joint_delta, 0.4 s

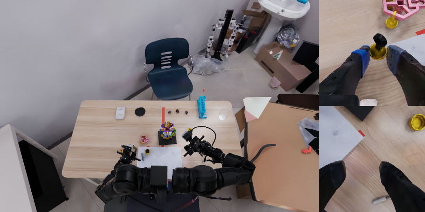R joints 35 67 -69 114 54 -6 -41, 263 -145 155, 41 28 -87, 69 -72 9, 34. L joints 10 -37 28 67 -33 -6 -16, 278 205 42, 82 -27 -51, -32 -95 0, 19. Camera -139 9 1249, 53 2 -85, 1 -100 -2

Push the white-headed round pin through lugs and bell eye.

R366532474545495274647499 L515457477520480466476481
